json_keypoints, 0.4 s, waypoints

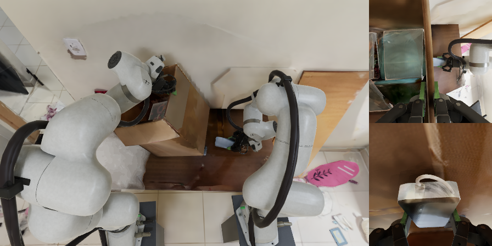R 422 -278 29, 15 55 -82, -96 29 2, 63. L 492 46 496, 20 -52 -83, -20 -85 48, 15. Camera -136 18 1304, 50 -2 -87, -7 -100 -2
{"right": {"points": [403.4, -343.3, 128.2, 461.5, -289.9, 28.6, 381.8, -265.7, 30.0]}, "left": {"points": [468.3, 107.5, 595.5, 488.9, 30.8, 503.9, 495.8, 60.3, 487.3]}}

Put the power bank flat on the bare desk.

{"right": {"points": [392.7, -380.9, 127.0, 427.4, -317.8, 28.7, 385.1, -308.7, 29.1]}, "left": {"points": [469.5, 124.8, 595.2, 494.5, 53.6, 501.3, 498.4, 70.8, 491.5]}}
